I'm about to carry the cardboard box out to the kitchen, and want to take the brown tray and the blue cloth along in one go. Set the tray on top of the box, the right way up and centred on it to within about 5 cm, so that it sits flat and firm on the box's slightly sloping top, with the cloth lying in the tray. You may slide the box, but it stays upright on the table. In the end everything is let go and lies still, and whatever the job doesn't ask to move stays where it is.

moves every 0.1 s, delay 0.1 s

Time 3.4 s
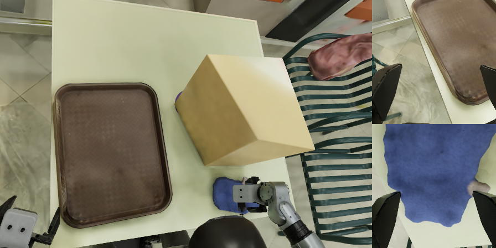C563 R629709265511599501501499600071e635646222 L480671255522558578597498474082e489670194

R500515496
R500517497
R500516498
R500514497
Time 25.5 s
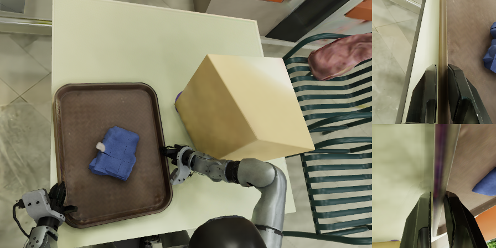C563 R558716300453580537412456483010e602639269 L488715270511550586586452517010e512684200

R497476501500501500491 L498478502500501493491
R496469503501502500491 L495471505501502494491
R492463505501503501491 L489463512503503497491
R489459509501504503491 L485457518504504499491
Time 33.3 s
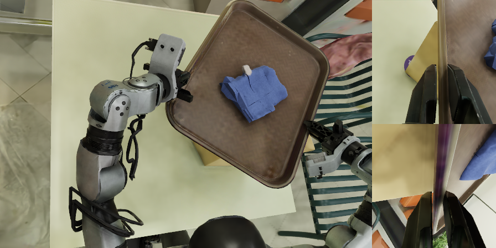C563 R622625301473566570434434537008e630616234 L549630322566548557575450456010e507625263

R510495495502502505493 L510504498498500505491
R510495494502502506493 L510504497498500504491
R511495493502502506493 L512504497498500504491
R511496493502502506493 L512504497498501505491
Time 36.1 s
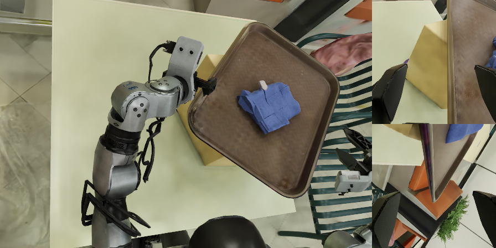C563 R644620293480551584457419540080e631619231 L553628324561548563579455458080e512626264

R504496501502502502500 L499493502503498499500
L500496501
L501497500
hold
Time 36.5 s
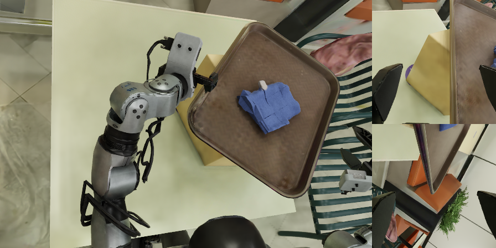C563 R645619293481548585460417538081e631619231 L553627324560547565580456459080e512626264

L501498500
hold
hold
hold
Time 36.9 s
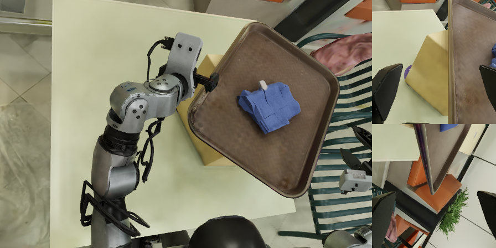C563 R645619293481549585459417539081e631619231 L553626324561546565579455458080e512626264

hold
hold
hold
hold
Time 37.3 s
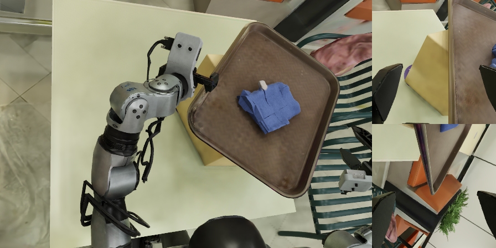C563 R645619293481549585459417539081e631619231 L553626324561546565579455458080e512626264

hold
hold
hold
hold
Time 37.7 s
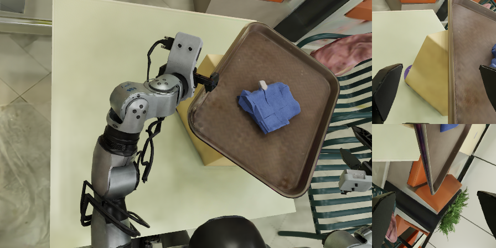C563 R645619293481549585459417539081e631619231 L553626324561546565579455458080e512626264

hold
hold
hold
hold
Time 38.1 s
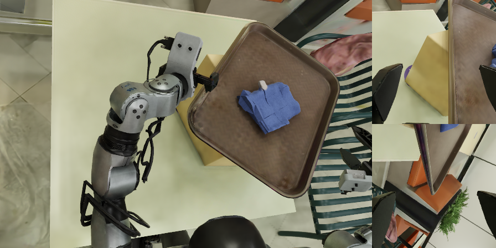C563 R645619293481549585459417539081e631619231 L553626324560546565579455458080e512626264

done
